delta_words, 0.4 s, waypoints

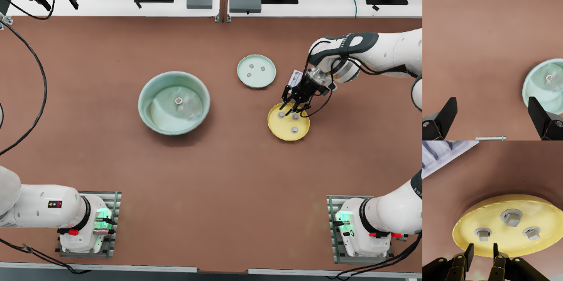R 313 995 489, -51 75 -41, 60 -4 -80, 34. L -480 621 671, 5 100 3, 100 -5 0, 89. Camera 1038, -1 94 33, 100 1 0

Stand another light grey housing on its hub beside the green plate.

R left 5 down 17 near 4 tipaway 1 cw 1 tipleft 2 open 1
